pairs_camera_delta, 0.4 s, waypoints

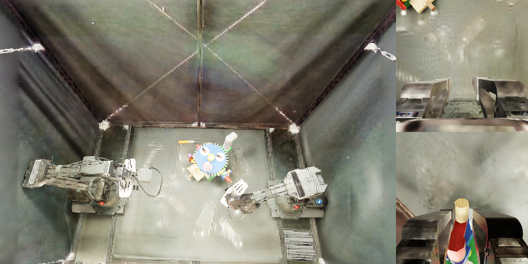R 182 277 1175, 14 -13 98, -67 72 19, 16. L -257 224 974, 29 44 85, -2 89 -45, 27. Camera 1250, 1 -44 -90

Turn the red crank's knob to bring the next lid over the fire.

R: position x=+15 y=-26 z=-20 rotation rx=+0.4 ry=-0.9 rz=+0.6 grip=-16 | L: position x=+0 y=+0 z=+0 grip=-1
